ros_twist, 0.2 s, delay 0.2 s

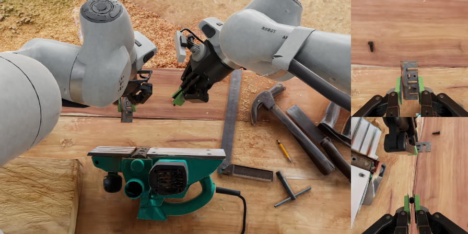R 574 -11 84, -28 61 -74, 96 15 -24, 10. L 556 117 68, -2 0 -100, 3 -100 0, 29. Camera 174 -15 865, 41 1 -91, 4 -100 0

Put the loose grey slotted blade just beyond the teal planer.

right_twist: {linear: {x: 0.016, y: -0.011, z: -0.073}, angular: {x: 0.03, y: -0.15, z: 0.06}}
right_gripper: {position: 0.000}
left_twist: {linear: {x: -0.002, y: -0.008, z: -0.038}, angular: {x: 0.00, y: 0.00, z: 0.00}}
left_gripper: {position: 0.009}
